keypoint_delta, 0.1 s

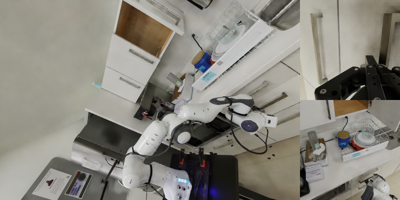R 30 868 755, 30 72 62, 31 -69 65, 0. Camera 574, -31 16 94, 46 89 0

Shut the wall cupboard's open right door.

R496445455502496505502495504
